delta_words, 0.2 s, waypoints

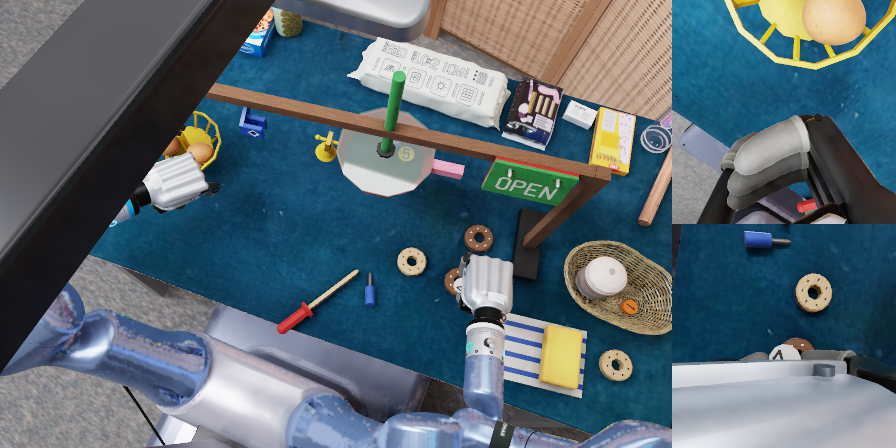R 232 972 237, -30 94 19, 17 -14 98, 27, tips -23 83 133, -28 128 133, -29 83 76, -47 87 73, -63 88 64. L -271 947 400, 10 99 -5, 90 -7 43, 41, tips 33 78 135, 38 138 133, 36 85 76, 53 87 71, 70 91 66. Camera 1083, 0 94 35, 100 0 0

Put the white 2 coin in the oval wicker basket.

R right 50 up 9 near 19 cw 7 tipright 2 close 27t500500500i500500500 L right 0 cw 1 open 6t500502499i500498500
